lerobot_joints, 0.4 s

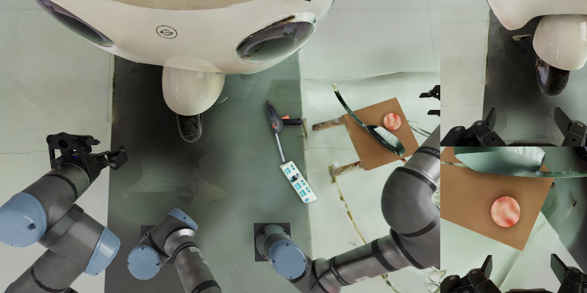R joints -133 -137 -40 -99 115 177, 554 -797 368, 22 38 -90, 62 66 43, 88. L joints -45 -53 -111 -85 69 43, 378 301 559, 49 -2 -87, -4 -100 0, 88. Camera 299 -2 1206, 12 -2 -99, -1 -100 2
{"right_j1.pos": -133.4, "right_j2.pos": -137.3, "right_j3.pos": -39.7, "right_j4.pos": -98.8, "right_j5.pos": 115.3, "right_j6.pos": 177.0, "right_grip.pos": 100, "left_j1.pos": -45.2, "left_j2.pos": -52.7, "left_j3.pos": -111.4, "left_j4.pos": -84.9, "left_j5.pos": 69.1, "left_j6.pos": 42.6, "left_grip.pos": 100}

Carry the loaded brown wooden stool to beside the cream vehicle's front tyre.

{"right_j1.pos": -139.4, "right_j2.pos": -145.6, "right_j3.pos": -32.5, "right_j4.pos": -101.1, "right_j5.pos": 118.7, "right_j6.pos": 192.1, "right_grip.pos": 100, "left_j1.pos": -45.2, "left_j2.pos": -52.7, "left_j3.pos": -111.4, "left_j4.pos": -84.9, "left_j5.pos": 69.1, "left_j6.pos": 42.6, "left_grip.pos": 100}
